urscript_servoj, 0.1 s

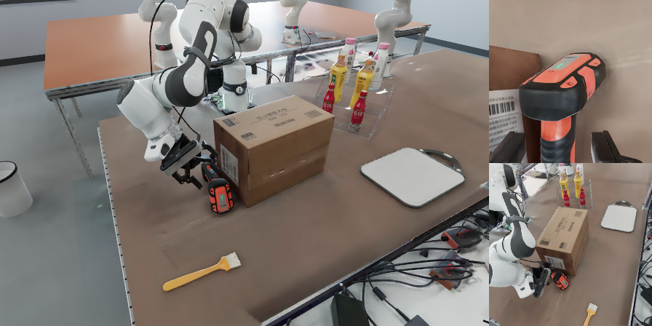R joints -33 47 -16 -78 40 104 -55, 557 -383 84, 17 48 -86, -7 -86 -50, 57. Camera 1206 -612 665, -70 38 -61, 48 87 0
servoj([-0.5737, 0.8154, -0.2852, -1.3624, 0.6969, 1.8122, -0.9667])
rq_move(28)

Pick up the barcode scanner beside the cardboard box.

servoj([-0.5671, 0.8156, -0.2775, -1.3863, 0.6996, 1.8356, -0.9779])
rq_move(29)
